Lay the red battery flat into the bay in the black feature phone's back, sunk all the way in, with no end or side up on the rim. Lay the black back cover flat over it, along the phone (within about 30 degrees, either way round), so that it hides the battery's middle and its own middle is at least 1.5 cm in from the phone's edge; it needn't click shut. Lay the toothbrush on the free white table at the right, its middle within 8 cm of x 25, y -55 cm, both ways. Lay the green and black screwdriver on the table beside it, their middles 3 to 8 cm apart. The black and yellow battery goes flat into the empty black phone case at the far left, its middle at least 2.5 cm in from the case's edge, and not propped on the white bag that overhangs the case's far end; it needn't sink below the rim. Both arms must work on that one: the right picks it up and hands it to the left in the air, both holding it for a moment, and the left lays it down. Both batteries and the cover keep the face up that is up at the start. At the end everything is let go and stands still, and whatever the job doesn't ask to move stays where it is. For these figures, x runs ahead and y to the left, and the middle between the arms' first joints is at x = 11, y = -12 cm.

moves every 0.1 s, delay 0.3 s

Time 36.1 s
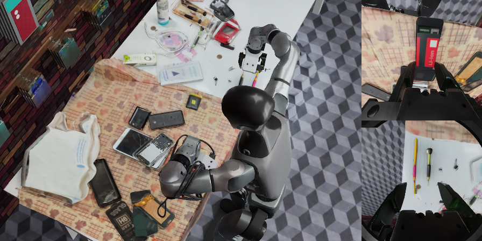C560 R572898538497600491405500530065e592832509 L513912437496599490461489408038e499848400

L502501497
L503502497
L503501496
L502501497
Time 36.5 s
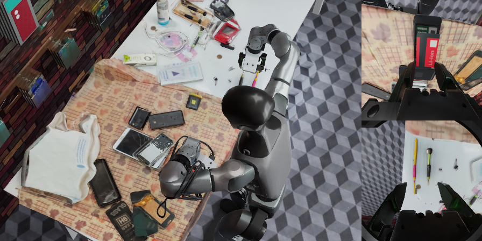C560 R572898538497600491405500530065e592832508 L513912436495599490461489409038e499847399

L502501498
hold
hold
hold
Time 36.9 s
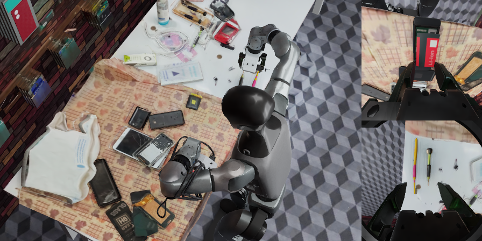C560 R572898538497600491405500530065e592832508 L513912436495599490461489409038e499847399

hold
L501504500499500500490
L501507499
L500506499
L497505500
L497504501
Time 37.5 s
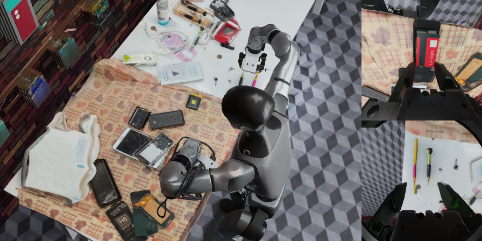C560 R572898538497600491405500530065e592832508 L515914435497599488460488409038e499848400

L497504502
L497502502
L498501503
L499501504
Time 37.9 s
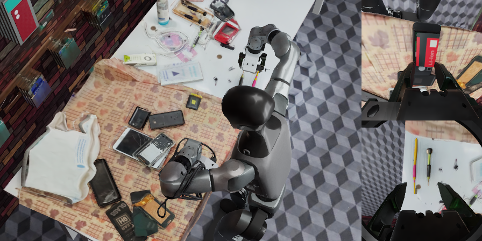C560 R572898538497600491405500530065e592832508 L515915435497599488461488409038e499849400

L499501503503501500490
L498501502505501498490
L497502501507501497490
L498502501508502497490
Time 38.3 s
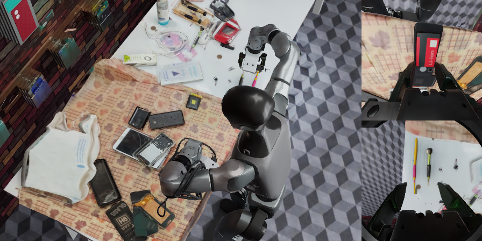C560 R572898538497600491405500530065e592832508 L516916436498599488461488409038e499849400

L499502500506501499490
L500501500503501499490
hold
hold
